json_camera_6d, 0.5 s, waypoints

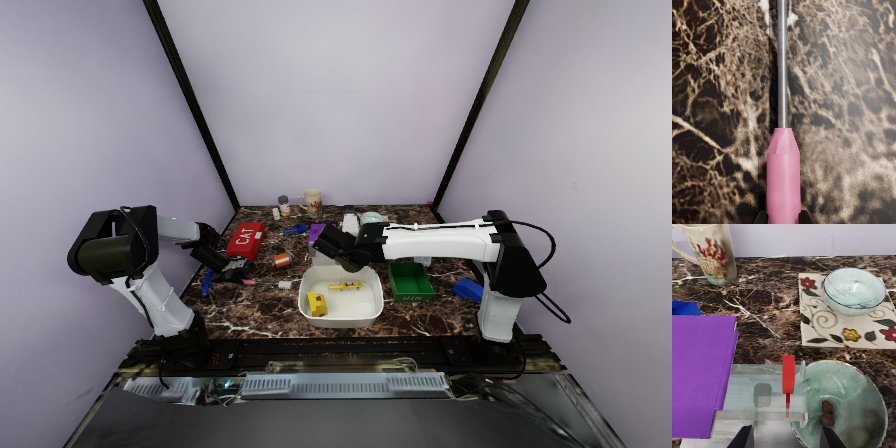R 41 53 625, 2 -18 98, 100 0 -1, 36. L -358 215 715, 51 70 51, -11 63 -77, 15. Camera 643, 0 -76 -65
{"right": {"position": [0.041, 0.053, 0.625], "rotation": [0.001, -0.984, -0.176, 1.000, 0.004, -0.015], "gripper": 0.036}, "left": {"position": [-0.358, 0.215, 0.715], "rotation": [0.854, -0.336, -0.397, -0.107, 0.635, -0.765], "gripper": 0.015}}

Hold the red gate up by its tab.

{"right": {"position": [0.042, 0.043, 0.661], "rotation": [0.013, -0.983, -0.184, 1.000, 0.016, -0.015], "gripper": 0.035}, "left": {"position": [-0.360, 0.157, 0.691], "rotation": [0.858, -0.338, -0.387, -0.089, 0.643, -0.760], "gripper": 0.000}}
